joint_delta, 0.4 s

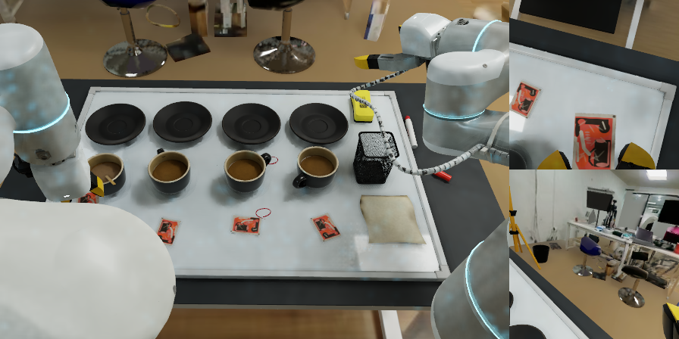R joints -84 68 -24 107 -7 97 -14, 949 -285 237, 77 53 -35, 61 -78 17, 134. L joints 124 90 35 123 73 45 66, 583 358 124, 0 1 -100, -16 99 1, 44. Camera 68 42 831, 64 -3 -77, -3 -100 1

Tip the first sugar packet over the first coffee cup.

L495500494495486492490493
